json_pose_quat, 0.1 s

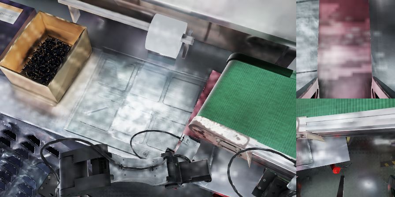R 276 -275 316, 49 0 -87, 0 -100 0, 98. L 282 -17 39, 49 8 -87, 7 -100 -5, 59. Camera 15 -51 1154, 33 19 -92, 50 -86 0
{"right": {"position": [0.276, -0.275, 0.316], "rotation": [0.001, -0.968, 0.003, -0.252], "gripper": 0.098}, "left": {"position": [0.282, -0.017, 0.039], "rotation": [0.032, -0.966, -0.028, -0.255], "gripper": 0.059}}

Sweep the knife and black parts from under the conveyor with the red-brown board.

{"left": {"position": [0.291, -0.022, 0.051], "rotation": [0.020, -0.960, -0.036, -0.277], "gripper": 0.018}}
